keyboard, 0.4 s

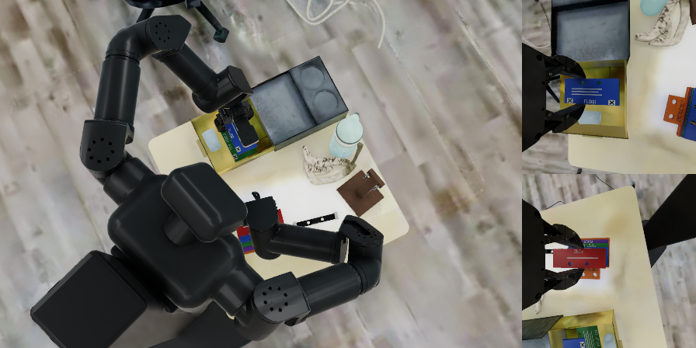R -6 1891 237, 1 100 0, -25 0 97, 50. L -80 1903 545, 0 100 0, -90 0 -44, 64. Camera 1981, 0 98 20, 100 0 0

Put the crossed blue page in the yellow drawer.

R> d1 f10 w1 x12 L> x12
